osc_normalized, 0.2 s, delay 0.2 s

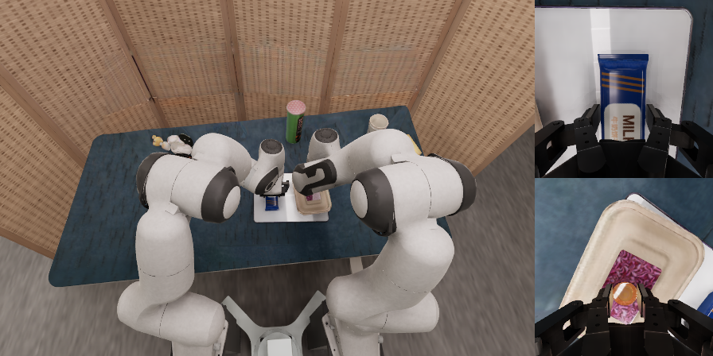R 470 -174 80, 0 0 -100, -53 85 0, 27. L 475 -12 27, 0 0 -100, 2 100 0, 53. Camera -104 18 1143, 51 -1 -86, -4 -100 -1

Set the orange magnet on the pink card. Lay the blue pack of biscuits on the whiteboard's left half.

[-0.001, 0.000, 0.128, 0.000, 0.000, 0.000, -0.13, 0.001, -0.001, 0.130, 0.000, 0.000, 0.000, -0.54]
